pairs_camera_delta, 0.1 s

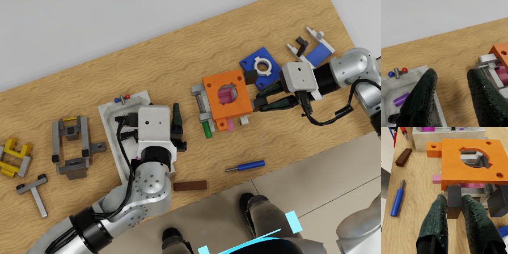R 135 -46 873, -85 32 42, -24 -94 25, 14. L -47 -29 837, 3 -71 70, 100 2 -2, 31. Camera 951, 0 -26 -97

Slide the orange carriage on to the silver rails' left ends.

R: position x=+3 y=+6 z=-1 rotation rx=-0.6 ry=-1.6 rz=-5.0 grip=-14 | L: position x=+0 y=+0 z=+2 rotation rx=-0.1 ry=-0.2 rz=-0.1 grip=+1
